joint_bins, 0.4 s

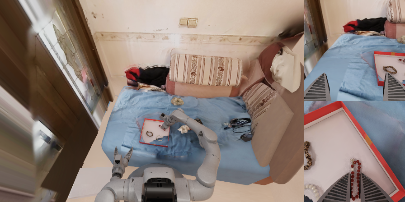R joints 20 -33 -78 -80 64 -66 10, 616 -59 28, 25 27 -93, 76 -65 1, 18. L joints 128 -2 -9 -164 -6 17 -6, 335 257 177, 93 0 -38, -1 -100 -1, 119. Camera -119 15 1273, 66 2 -75, 1 -100 -2

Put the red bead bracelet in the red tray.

127 128 127 129 130 130 126 72 128 128 128 128 128 128 128 253
